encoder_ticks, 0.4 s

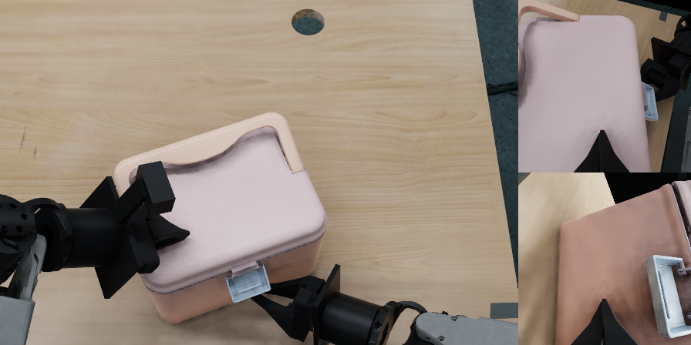R joints -33 -48 79 101 30 10 -8, 465 24 58, 39 89 -21, 37 6 93, 0. L joints 1 25 -8 -116 -15 40 73, 491 110 167, 27 -72 -64, -93 -36 0, 0. Camera 156 27 959, 46 -1 -89, -1 -100 0
1673,1500,2948,3196,2385,2160,1952,0,2058,2328,1959,732,1875,2507,2876,0

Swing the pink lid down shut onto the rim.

1672,1501,2948,3195,2385,2160,1952,0,2045,2313,1963,739,1858,2491,2876,0
